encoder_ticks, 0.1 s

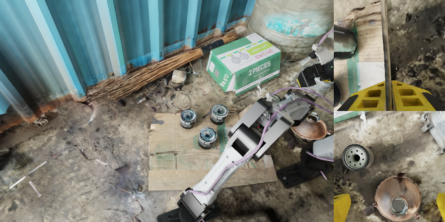R joints -33 76 76 -73 -8 -26, 239 -357 203, 32 -4 -95, -10 -99 0, 94. L joints -72 125 99 -66 -33 -46, 214 -130 67, 51 20 -84, -33 -86 -40, 3. Camera -149 360 842, 56 -20 -81, -34 -94 0
1674,2908,2909,1219,1952,1755,94,1231,3465,3169,1300,1670,1523,3

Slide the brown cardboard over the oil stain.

1674,2908,2909,1219,1952,1755,94,1233,3466,3165,1245,1674,1537,0
